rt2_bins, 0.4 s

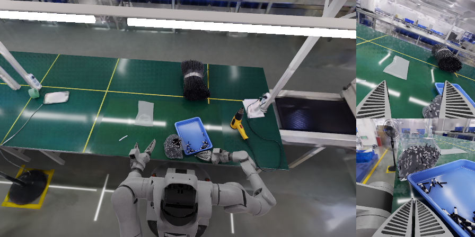R 383 -123 17, 15 87 -46, 99 -17 0, 2. L 359 253 230, 93 -1 -36, 11 -94 33, 119. Camera -175 7 1374, 55 3 -84, 8 -100 1

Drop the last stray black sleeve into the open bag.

0 128 124 162 128 128 120 255 128 128 128 128 128 128 2
